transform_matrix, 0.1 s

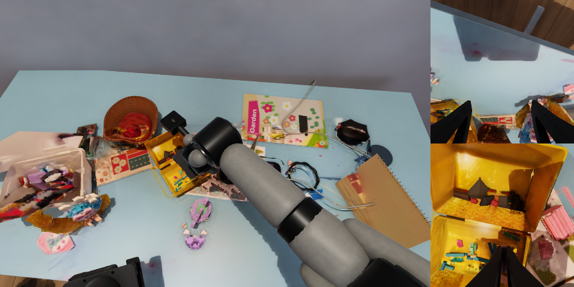R 545 99 44, 28 30 -91, 71 -71 -1, 5. L 287 215 100, 34 8 -94, -25 97 0, 58. Camera 277 49 597, 49 -2 -87, -2 -100 1
right matrix: 0.649 0.705 0.285 0.545 0.639 -0.709 0.298 0.099 0.412 -0.011 -0.911 0.044; gripper: 0.005
left matrix: -0.909 -0.246 0.335 0.287 -0.232 0.969 0.081 0.215 -0.345 -0.004 -0.939 0.100; gripper: 0.058

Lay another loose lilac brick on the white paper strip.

right matrix: 0.651 0.705 0.283 0.541 0.644 -0.710 0.285 0.093 0.402 -0.003 -0.916 0.054; gripper: 0.001
left matrix: -0.910 -0.246 0.335 0.287 -0.232 0.969 0.081 0.215 -0.345 -0.004 -0.939 0.099; gripper: 0.059
